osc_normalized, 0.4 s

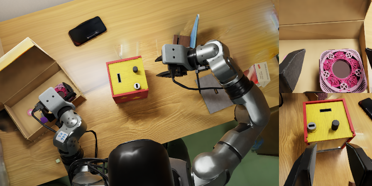R 305 -80 195, 7 78 -62, 100 -10 0, 36. L 300 259 90, 73 45 -52, 52 -85 -1, 81. Camera 97 10 942, 19 -3 -98, -15 -99 0

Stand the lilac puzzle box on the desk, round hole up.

[0.000, 0.000, 0.000, 0.000, 0.000, 0.000, 0.13, -0.025, -0.053, 0.003, 0.001, 0.010, 0.045, -1.00]
